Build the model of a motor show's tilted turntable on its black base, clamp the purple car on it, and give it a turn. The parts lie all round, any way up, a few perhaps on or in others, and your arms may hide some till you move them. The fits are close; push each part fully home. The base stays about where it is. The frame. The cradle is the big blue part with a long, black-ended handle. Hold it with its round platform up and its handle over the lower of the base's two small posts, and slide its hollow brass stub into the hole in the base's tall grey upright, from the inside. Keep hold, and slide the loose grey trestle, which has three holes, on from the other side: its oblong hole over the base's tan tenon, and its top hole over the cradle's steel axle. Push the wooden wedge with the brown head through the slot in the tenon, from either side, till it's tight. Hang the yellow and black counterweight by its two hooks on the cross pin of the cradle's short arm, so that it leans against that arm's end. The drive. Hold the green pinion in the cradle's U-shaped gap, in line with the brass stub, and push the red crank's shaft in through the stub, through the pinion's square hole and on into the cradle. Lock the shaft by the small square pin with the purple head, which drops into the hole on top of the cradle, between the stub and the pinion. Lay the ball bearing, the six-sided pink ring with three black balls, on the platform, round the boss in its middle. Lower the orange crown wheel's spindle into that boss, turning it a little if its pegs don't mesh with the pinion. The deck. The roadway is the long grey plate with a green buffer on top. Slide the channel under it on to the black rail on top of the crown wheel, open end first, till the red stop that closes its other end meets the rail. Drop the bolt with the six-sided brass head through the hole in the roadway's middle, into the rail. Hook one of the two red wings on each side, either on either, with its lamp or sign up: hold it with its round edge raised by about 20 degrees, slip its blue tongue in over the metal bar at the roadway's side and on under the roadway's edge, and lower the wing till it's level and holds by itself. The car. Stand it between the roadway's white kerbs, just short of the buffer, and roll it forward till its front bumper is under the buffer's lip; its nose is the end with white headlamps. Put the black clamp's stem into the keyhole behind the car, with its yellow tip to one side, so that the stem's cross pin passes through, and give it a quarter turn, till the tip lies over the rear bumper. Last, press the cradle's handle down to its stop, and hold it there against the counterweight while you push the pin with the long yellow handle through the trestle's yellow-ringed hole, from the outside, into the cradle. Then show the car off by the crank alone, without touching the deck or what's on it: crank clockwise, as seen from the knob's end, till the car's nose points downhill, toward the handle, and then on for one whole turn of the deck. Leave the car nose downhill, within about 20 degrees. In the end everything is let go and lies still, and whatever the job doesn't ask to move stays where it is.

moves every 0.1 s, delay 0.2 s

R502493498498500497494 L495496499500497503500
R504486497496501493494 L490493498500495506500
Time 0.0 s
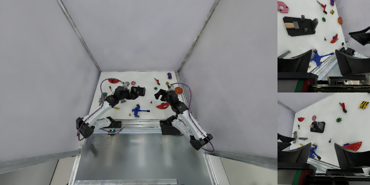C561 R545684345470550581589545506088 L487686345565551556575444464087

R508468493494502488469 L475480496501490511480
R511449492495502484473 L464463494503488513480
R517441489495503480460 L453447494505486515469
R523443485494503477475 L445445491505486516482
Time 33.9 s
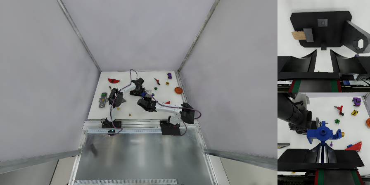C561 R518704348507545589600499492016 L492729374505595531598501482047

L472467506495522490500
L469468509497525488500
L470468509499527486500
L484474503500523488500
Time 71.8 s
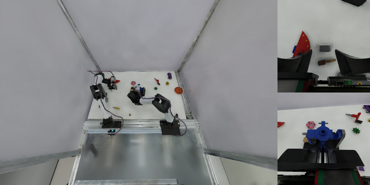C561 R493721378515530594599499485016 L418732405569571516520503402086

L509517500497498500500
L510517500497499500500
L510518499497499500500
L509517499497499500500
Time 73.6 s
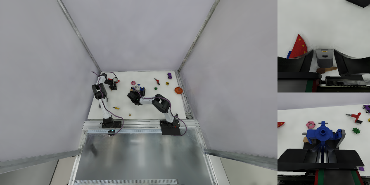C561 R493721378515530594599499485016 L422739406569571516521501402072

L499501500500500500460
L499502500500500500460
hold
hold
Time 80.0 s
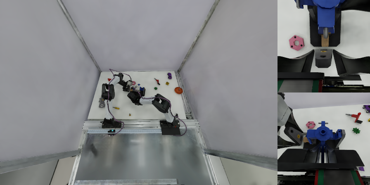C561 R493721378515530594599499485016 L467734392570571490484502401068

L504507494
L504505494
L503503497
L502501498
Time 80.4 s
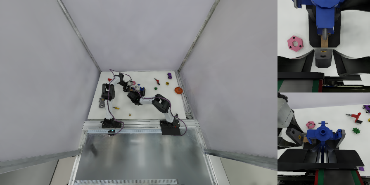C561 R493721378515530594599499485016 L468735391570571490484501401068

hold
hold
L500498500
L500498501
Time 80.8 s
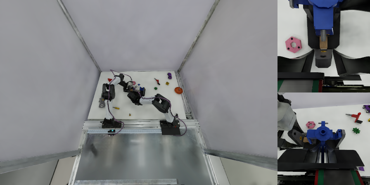C561 R493721378515530594599499484016 L468736390570571489484501401068

L500498500
L501496501
L502495501500501498490
L503495501
L503495502
L503495502
L503495502
L502495502
L502495502
L502496502
L501497503
hold
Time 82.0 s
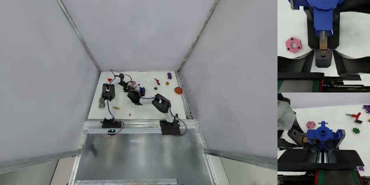C561 R493721378515530594599499484016 L469735390571570489484501401068

hold
L499502500
L499503499
L499503499
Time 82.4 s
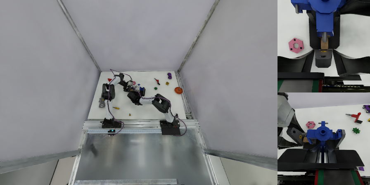C561 R493721378515530594599499484016 L469734391571570489483502401068

L499503500
L499503500
L499503500
L499502500
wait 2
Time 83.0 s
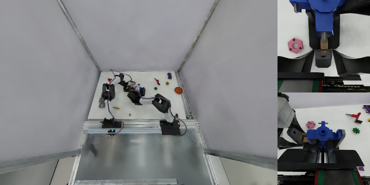C561 R493721378515530594599499484016 L469735390571570489483501401068

hold
L501500500
L502501499
L503501499
L504501498
L505501498
L506502497500500501490
L505501496
L504501496
L503501497
L503502496
L503501497
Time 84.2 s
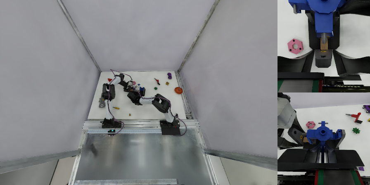C561 R493721378515530594599499484016 L470735390571570489483502402068

L503501497
L502500497
hold
L498499499
L498499499
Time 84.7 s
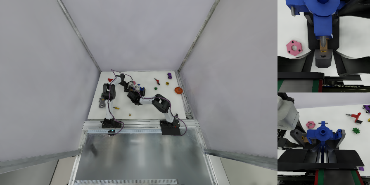C561 R493721378515530594599499484016 L471735390571570488482501402068

L498499499
L498499499
L498499500
L498499500
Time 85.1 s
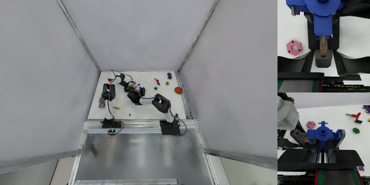C561 R493721378515530594599499484016 L471735390571570488483501401068

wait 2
L498499501
L502499500
L504500500
L507500500
L509500499
L511500498
L512500498
L511500498
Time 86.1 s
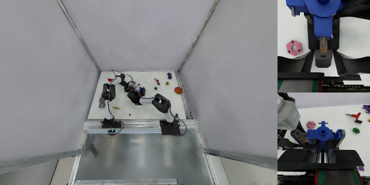C561 R493721378515530594599499484016 L472735389570570489483501401068

L510500498
L509500498
L509500498
L509500498
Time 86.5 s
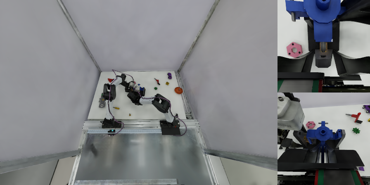C561 R493721378515530594599499484016 L474735389570570489483501401068

L509500498
L508500499
L506500499
L505500499
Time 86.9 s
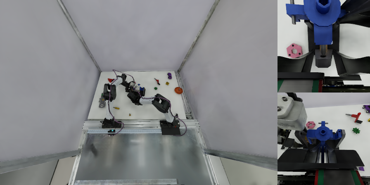C561 R493721378515530594599499484016 L475735389570570489483501401068

L504500499
L504500499
L504500499
L503500499
hold
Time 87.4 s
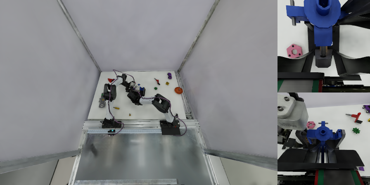C561 R493721378515530594599499484016 L476735389570570489483501401068

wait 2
L503500500
R500500501 L505500500
L508500499
L510500499
L513500499
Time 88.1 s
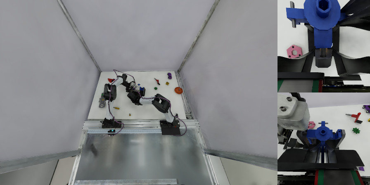C561 R493721378515530594599499484016 L476735389570570489483501401068

L515500498
L513500499
L512500499
L511500499
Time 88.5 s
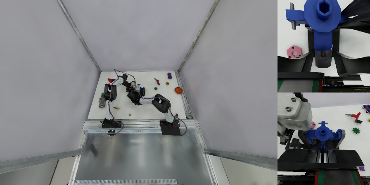C561 R493720379516529594599500484016 L477735389569571489484501401068

L511500499
L511500499
L511500499
L511500499
L511500499
L511500499
L511500499500501497490
L511500499500501497490
L511500499500501497490
L510500499500501497490
L507499499
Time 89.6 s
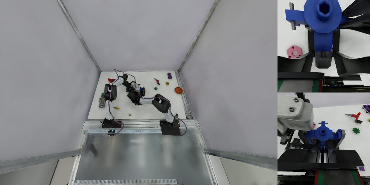C561 R493721379516529594599500484016 L477736389568572490484500401068

L504499500500501498490
L501499500500501499490
L502499500
L503499501
L504500501
L504501500
L505502500
L506501500
L507500500
L507500500
L507500500
L507500500
L507500500
L506500500
L506500500
L506500500
L506500500
L506500500
L506500500
L506500500
L506500500
L506500500
L504499500501501499490
L501499501501501500490
L502500501
L504501501
L504501501
L505502500
L506501500
L507500500
L506500500
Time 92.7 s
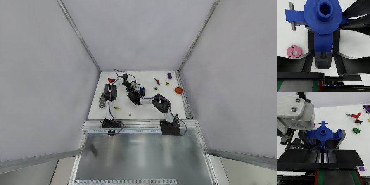C561 R493720379515530594599500484016 L477736389568573490485500401068

L506500500
L506500500
L506500500
L506500500
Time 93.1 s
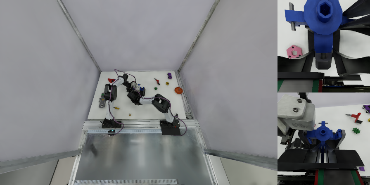C561 R493720379515530594599500484016 L478736389567574490485500401068

L506500500
L504500500
L503500500
L502500500
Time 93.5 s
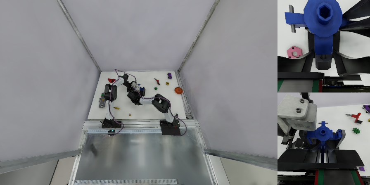C561 R493720379515530594599499484016 L478736389567574490485501401068

hold
hold
hold
hold
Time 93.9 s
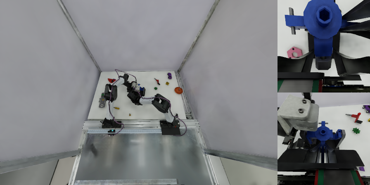C561 R493720379515530594599499484016 L479736388567574490484501401068

L501500499500501501490
L502500499501501504490
L503499499501501504490
L504499500501501504490
L504499500501501504490
L505499501501501504490
L504499501501501503490
L503500502500500503490
L502501502500500503490
L501501501500500503490
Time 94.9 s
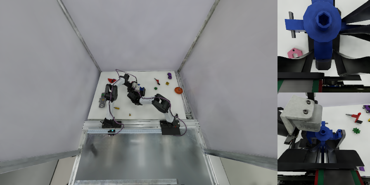C561 R493720379515530594599499484016 L480736388566574490484501401068

L501501500500500503490
L501501500500500503490
L501501500500500503490
L501500501500500503490
L501501501500500503490
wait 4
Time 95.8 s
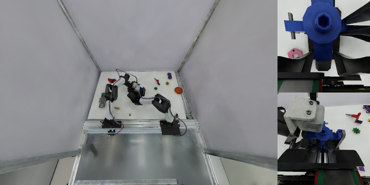C561 R493720379515530594599499484016 L480736388565576490483501401068

hold
hold
hold
R499500500 L499500501
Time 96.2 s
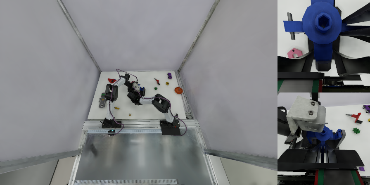C561 R493720379515530594599499484016 L480736388564576490483501401068

L498500501
L498500501
hold
R499500500500500500531 L498500501501500499519
R499500500500500500531 L498500501500499499519
R499500500500500500528 L498501501500499499518
R496496503502500503500 L495502499
R493495503503500505500 L493501496497499501500
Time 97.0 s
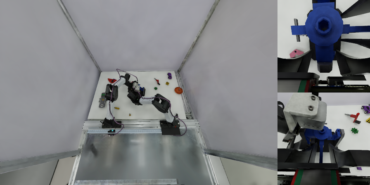C561 R494722378516531594599495484044 L482735389565575491482504402084

R493495503503500505500 L493501495497499502500
R493495503503500506500 L492502496498499502500
R493493498503501506500 L493501497498499502500
R492492493503501505500 L493502497498499502500
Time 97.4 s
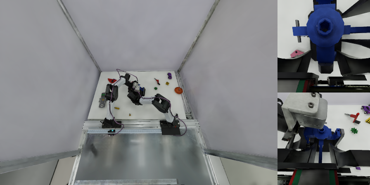C561 R494722378516532593599494485045 L482735390566575491482504402085

R493489487503501505500 L493502497
R494487482503501504500 L494501498
R497477483503502503500 L495501500
R503467485502503501500 L496501503
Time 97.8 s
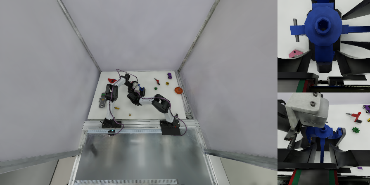C561 R492722376514532594599497486046 L482736388566575489482502402085

R508467491502505500500 L496501503
R510468496503505501500 L497501503
R512477497503505500500 L495497503
R513486496503505498500 L492493503
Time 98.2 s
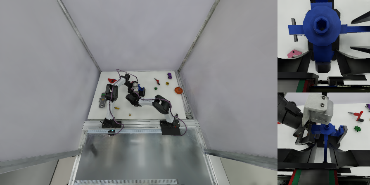C561 R489718373511533594599499488046 L482736388565575489482500402085

R513488496502505497500 L489489503
R513488497503504498500 L486484505
R510488497502504498500 L483477507503500501500
R507489498502503500500 L481471509504500500500
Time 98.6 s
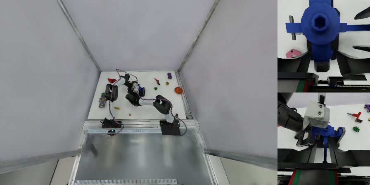C561 R490717373513532594599499487046 L480736387565575488483499401085

R505495498 L481466511504497501500
R502500499 L480464511503495503500
R500503500 L479466511501489506500
R499503500 L477468511499484508500
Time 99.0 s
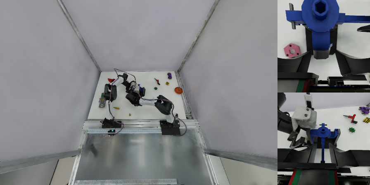C561 R492713372516530594599499483046 L475734387564575487485495401085

R499502500 L473473510497479510495
R498502500 L470476510497477511495
R498502500 L467479511496475512490
R499502500 L465481510496474512493
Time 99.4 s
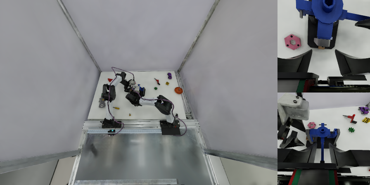C561 R492713372516530594599499483046 L468729388560579492501489401082

R499502500 L464483509496473512489
R499502500 L463484508496473511493
R499502500 L462485507496473511490
R499502500 L462487506496472511494
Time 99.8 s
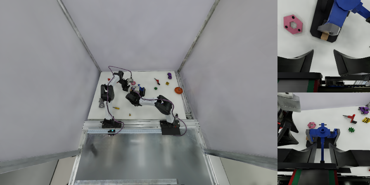C561 R492713372516530594599499483046 L460728390554584498522484404072

R499502500 L462489505495472511490
R499502500 L462491504495472511494
R499502500 L462491503496472510490
R499502500 L461490504497472510494
